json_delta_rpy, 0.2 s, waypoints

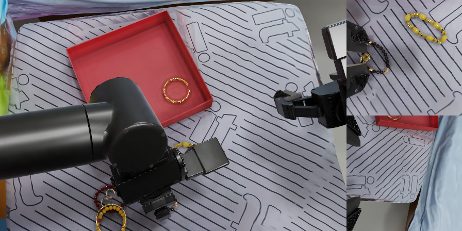R 410 -248 173, 58 1 -82, 15 -98 9, 82. L 274 57 40, -1 0 -100, -97 -24 1, 19. Camera 160 40 869, 31 -6 -95, -18 -98 0

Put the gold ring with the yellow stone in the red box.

{"right": {"position": {"x": -0.1, "y": 0.0, "z": -0.1}}, "left": {"position": {"x": 7.9, "y": -1.3, "z": 31.5}, "rotation": {"roll": -0.2, "pitch": -0.4, "yaw": -0.1}, "grip": 0.15}}
